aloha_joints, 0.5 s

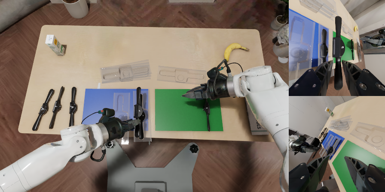R joints -7 -59 -29 -39 94 36 70, 527 -121 142, -2 83 -56, 56 -46 -69, 42. L joints 29 -20 -1 -115 -135 15 16, 404 86 119, 40 -66 -64, 2 -69 72, 24. Camera 293 32 854, 29 3 -96, 7 -100 -1
[0.505, -0.355, -0.012, -2.007, -2.362, 0.270, 0.279, 0.30, -0.118, -1.026, -0.506, -0.676, 1.635, 0.633, 1.219, 0.53]

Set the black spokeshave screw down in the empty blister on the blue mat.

[0.417, -0.349, 0.000, -2.072, -2.338, 0.326, 0.655, 0.00, -0.023, -1.102, -0.603, -0.677, 1.436, 0.505, 1.161, 0.53]
